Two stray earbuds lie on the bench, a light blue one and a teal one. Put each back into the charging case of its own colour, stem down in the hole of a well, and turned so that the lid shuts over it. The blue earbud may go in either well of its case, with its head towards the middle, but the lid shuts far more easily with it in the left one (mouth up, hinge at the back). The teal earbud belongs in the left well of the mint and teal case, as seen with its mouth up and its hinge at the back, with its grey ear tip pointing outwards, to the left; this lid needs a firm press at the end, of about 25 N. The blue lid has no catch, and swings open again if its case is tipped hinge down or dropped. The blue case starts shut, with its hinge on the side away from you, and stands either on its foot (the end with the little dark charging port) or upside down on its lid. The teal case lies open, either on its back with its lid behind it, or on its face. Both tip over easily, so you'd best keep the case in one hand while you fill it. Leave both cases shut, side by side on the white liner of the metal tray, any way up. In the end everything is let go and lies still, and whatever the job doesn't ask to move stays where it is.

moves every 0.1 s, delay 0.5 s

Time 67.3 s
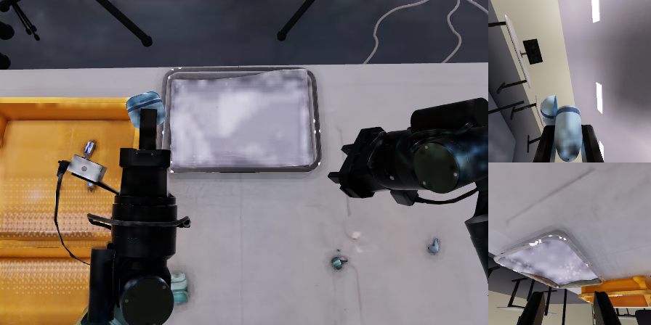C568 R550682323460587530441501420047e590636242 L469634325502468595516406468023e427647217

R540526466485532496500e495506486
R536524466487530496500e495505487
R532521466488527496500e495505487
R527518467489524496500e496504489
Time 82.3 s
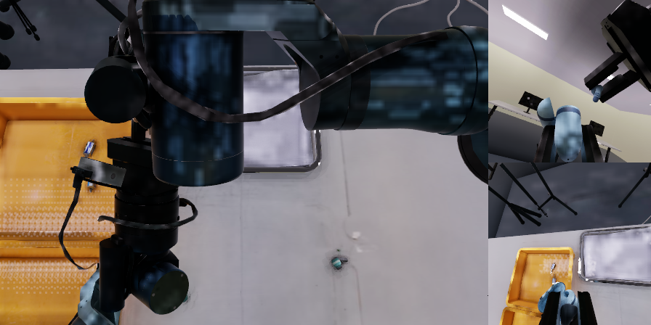C568 R477610329472574561595529508016e558568286 L474623323510438578593478470023e431648222

hold
hold
hold
hold
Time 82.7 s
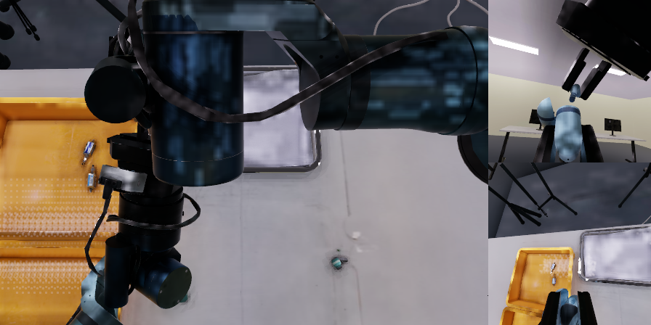C568 R477610329472574561595529508016e558568286 L475622322513435575596488474023e432648223

R498500499500498499500
R496501498500497499500
R495501498499497499500
R496501498499497499500
R496500498500497499500e497511502
R498501498e497513502
R500503498
R500502499
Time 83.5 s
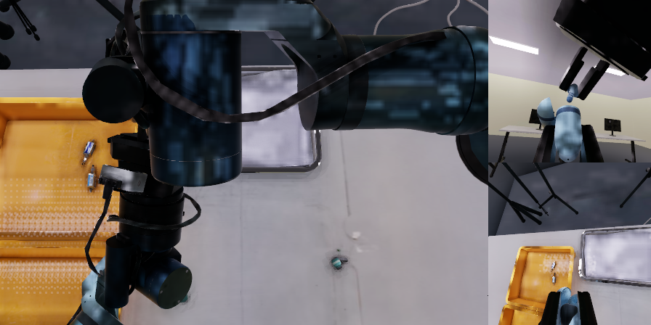C568 R475610328471575560595528511016e558569286 L475622322512435575596488474023e432648223

R500502499
R500502498
R500502498
R501502499e499508501
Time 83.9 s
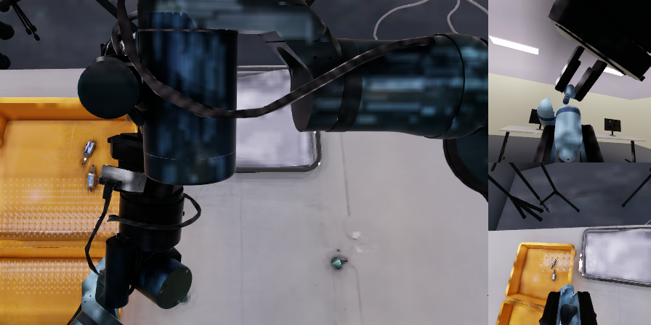C568 R474611327470575559595528513016e557571287 L475622322512435575596488474023e432648223

R501503499e499509501
R499502498
R500501498
R500501498
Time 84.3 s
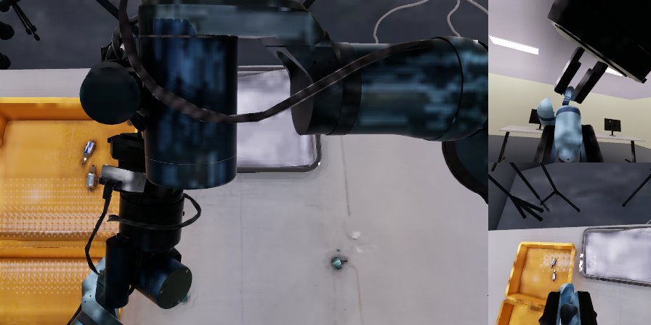C568 R474611327470575559595528514016e557572287 L475622322512435575596488474023e432648223

R501502499
R501502499
R501502499
hold
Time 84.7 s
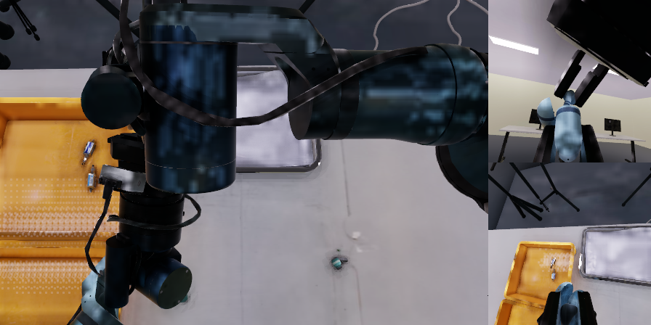C568 R474612326470575559595528514016e557574287 L475622322512435575596488474023e432648223

hold
hold
hold
R501502499
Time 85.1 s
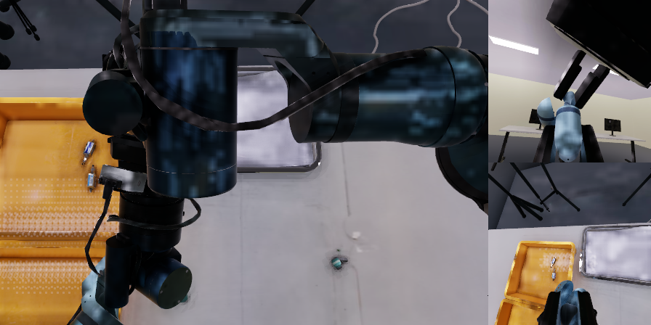C568 R474613326470575559595528514016e557575287 L475622322512435575596488474023e432648223

R501503499500501499500
R501502499
R499501499
R499502499
R499502499
R499502499
hold
